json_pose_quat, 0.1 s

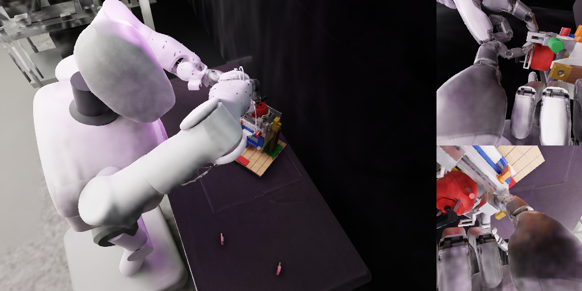R 496 73 247, 15 -11 -98, -86 -50 -7, 16, tips -47 -82 193, -45 -106 194, -27 -77 96, -7 -80 91, 11 -88 81. L 486 152 256, 6 -99 11, 65 -4 -76, 67, tips -57 57 196, -57 136 197, -27 77 97, -6 80 92, 12 87 83. Camera 120 -559 1063, 22 52 -83, 92 -40 -1
{"right": {"position": [0.496, 0.073, 0.247], "rotation": [0.010, 0.862, -0.498, 0.091], "gripper": 0.016, "thumb": [-0.047, -0.082, 0.193], "index": [-0.045, -0.106, 0.194], "middle": [-0.027, -0.077, 0.096], "ring": [-0.007, -0.080, 0.091], "little": [0.011, -0.088, 0.081]}, "left": {"position": [0.486, 0.152, 0.256], "rotation": [0.281, 0.211, 0.634, -0.689], "gripper": 0.067, "thumb": [-0.057, 0.057, 0.196], "index": [-0.057, 0.136, 0.197], "middle": [-0.027, 0.077, 0.097], "ring": [-0.006, 0.080, 0.092], "little": [0.012, 0.087, 0.083]}}

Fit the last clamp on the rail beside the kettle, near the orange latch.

{"right": {"position": [0.496, 0.073, 0.244], "rotation": [0.012, 0.863, -0.498, 0.090], "gripper": 0.000, "thumb": [-0.047, -0.081, 0.193], "middle": [-0.027, -0.077, 0.097]}, "left": {"gripper": 0.070}}
